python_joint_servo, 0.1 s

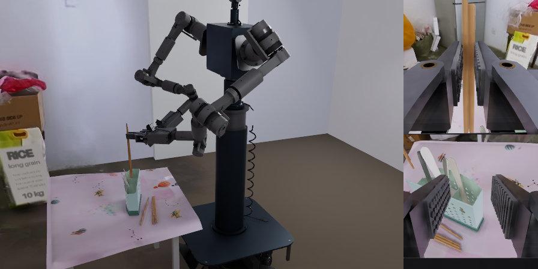R joints -56 92 -4 -106 -29 99 107, 387 -118 270, 81 20 -55, 18 -98 -9, 36. L joints 31 74 27 -93 54 73 -137, 508 52 380, 74 -66 -12, -66 -75 0, 10. Torso joints 77. Base. Head 0 60. Camera 825 1646 967, -35 -87 -34, -93 38 0
right.servo_j([-0.980, 1.609, -0.074, -1.854, -0.509, 1.722, 1.869])
right.gripper.move(0.036)
left.servo_j([0.534, 1.288, 0.471, -1.630, 0.938, 1.270, -2.400])
left.gripper.move(0.010)
torso.move(0.077)
base.move(0.000, 0.000, 0.000)
head.move(0.000, 1.046)

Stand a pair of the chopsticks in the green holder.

right.gripper.move(0.038)
left.servo_j([0.564, 1.326, 0.492, -1.535, 0.961, 1.268, -2.461])
left.gripper.move(0.000)
head.move(0.000, 1.044)
